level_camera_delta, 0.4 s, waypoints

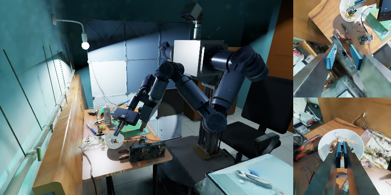R -177 525 820, -41 58 -71, -87 0 50, 6. L -18 409 695, -33 94 11, 35 1 94, 30. Camera 599, 0 34 94, 100 0 0

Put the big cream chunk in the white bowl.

R498510495501500500512 L500500499499501501500
